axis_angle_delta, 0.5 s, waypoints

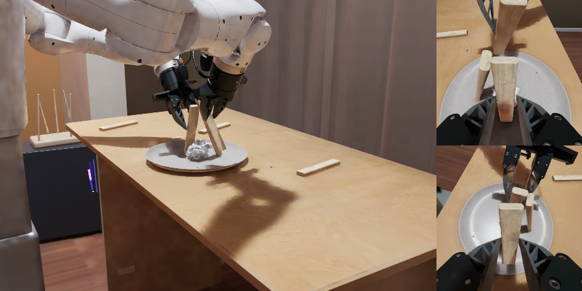R 447 -92 126, -1 55 -84, 97 22 13, 24. L 444 8 83, 0 -68 -73, -100 0 -1, 24. Camera -84 -1067 370, 47 84 -27, 87 -49 -1

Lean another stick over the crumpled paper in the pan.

right position: -0.9 1.8 -1.7; rotation: 0.54 0.48 -0.69 9.8; gripper: 0.0
left position: 0.0 0.0 0.0; rotation: 0.64 -0.26 -0.72 0.1; gripper: 0.0
